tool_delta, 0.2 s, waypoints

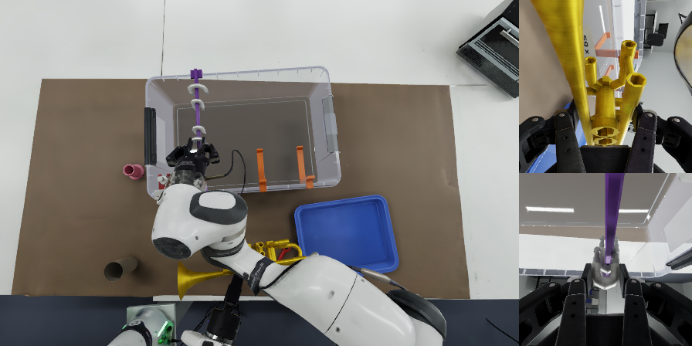R -170 676 178, -4 66 75, -100 2 -8, 35. L -40 684 -162, 29 37 88, 11 -93 35, 57. Camera 891, 1 99 13, 100 -1 0

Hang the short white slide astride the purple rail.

R510504507499499503465 L500500500500500500459
